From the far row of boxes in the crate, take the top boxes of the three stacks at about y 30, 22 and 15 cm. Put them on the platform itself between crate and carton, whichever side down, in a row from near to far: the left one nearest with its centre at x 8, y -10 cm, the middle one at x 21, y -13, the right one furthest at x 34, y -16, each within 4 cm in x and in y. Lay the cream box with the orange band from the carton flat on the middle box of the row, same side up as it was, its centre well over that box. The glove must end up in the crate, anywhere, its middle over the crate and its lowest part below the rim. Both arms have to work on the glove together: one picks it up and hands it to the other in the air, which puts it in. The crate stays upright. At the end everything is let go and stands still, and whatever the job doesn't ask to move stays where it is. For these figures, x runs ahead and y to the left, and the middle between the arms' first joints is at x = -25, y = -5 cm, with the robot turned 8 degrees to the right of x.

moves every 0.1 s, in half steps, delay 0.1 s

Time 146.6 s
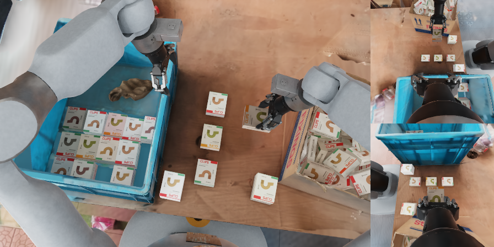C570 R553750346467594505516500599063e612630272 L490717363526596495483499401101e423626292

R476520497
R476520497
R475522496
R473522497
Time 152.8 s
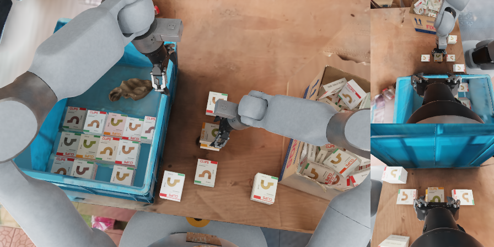C570 R521786346467594505516500599090e597652299 L490717363526596495483499401101e423626292

R503474500
R504476499
R509474498
R511470498
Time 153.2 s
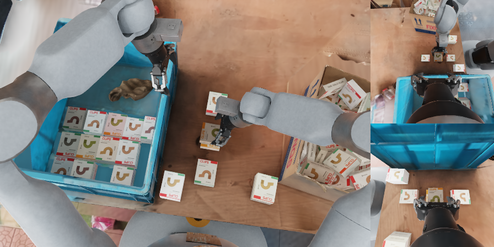C570 R522781345467594505516500599090e598648296 L490717363526596495483499401101e423626292

R513470499
R513470499
R513472499
R510478499
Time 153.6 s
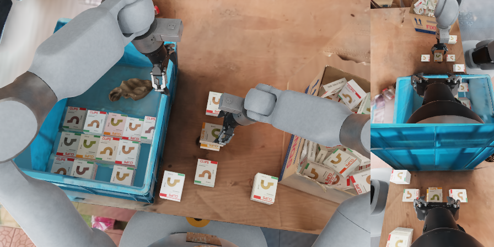C570 R524775345467594505516500599090e600645293 L490717363526596495483499401101e423626292

R513480499500500500509
R516476497500500500509e500474484
R517472498500500500506e498470483
R517472498
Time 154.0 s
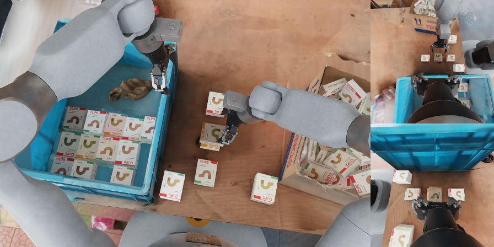C570 R526771345466594505516500599098e601641291 L490717363526596495483499401101e423626292

R514472498
R514472498
R511480498
R513480499
